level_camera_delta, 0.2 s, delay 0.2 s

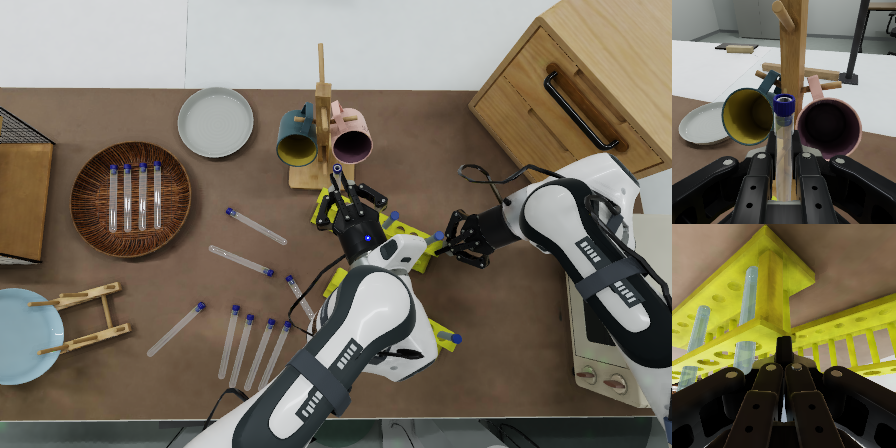R 244 793 72, -59 76 -27, 41 -1 -91, 0. L 20 666 191, -31 33 89, 95 3 32, 15. Camera 897, 2 99 16, 100 -2 0

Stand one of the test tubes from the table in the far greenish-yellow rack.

R497515501500498500499 L497507487511510501485
